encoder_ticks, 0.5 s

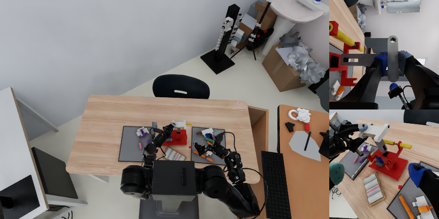R joints -30 46 17 113 65 33 -24, 246 -157 248, 65 68 -35, 57 -74 -36, 93. L joints 0 3 8 88 -86 -6 30, 341 -8 213, 75 -66 -1, 0 -1 100, 14. Camera -111 17 1246, 47 2 -88, 2 -100 -2
1705,2575,2241,3330,2793,2429,1770,93,2053,2077,2135,3046,1070,1985,2394,14

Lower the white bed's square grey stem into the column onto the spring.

1693,2600,2232,3330,2793,2419,1794,95,2051,2078,2133,3034,1070,1977,2397,0
